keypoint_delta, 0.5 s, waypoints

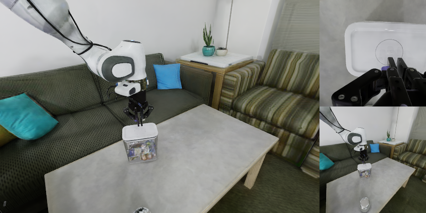R -100 410 596, -1 100 1, 98 1 19, 10. Camera 616, -1 48 88, 100 2 0

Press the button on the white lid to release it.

R496534504504500501496500499
